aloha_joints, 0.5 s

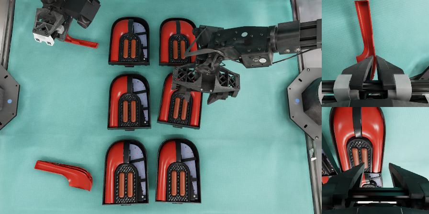R joints -8 6 26 17 58 80, -5 -114 94, -23 5 -97, -11 -99 -2, 46. L joints 45 7 35 -8 61 67, 180 258 53, -23 6 -97, -93 27 24, 4. Camera -192 -10 791, 23 -1 -97, 1 -100 1
[0.792, 0.115, 0.610, -0.139, 1.061, 1.166, 0.06, -0.133, 0.107, 0.452, 0.292, 1.012, 1.395, 0.70]

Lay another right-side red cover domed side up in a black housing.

[0.546, -0.218, 0.705, -0.158, 0.768, 1.281, 0.00, -0.092, -0.138, 0.677, 0.313, 0.402, 1.348, 0.69]
